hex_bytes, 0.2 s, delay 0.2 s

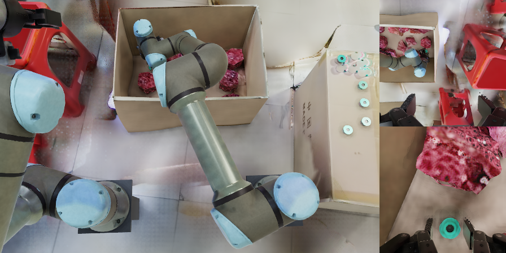R -187 1347 725, 0 100 -1, 49 -1 -87, 46. L -332 563 404, -1 88 48, -100 1 -4, 87. Camera 1377, 0 96 29, 100 0 0

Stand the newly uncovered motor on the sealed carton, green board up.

7FA7FE80880B8007FEED8800800800800800800001
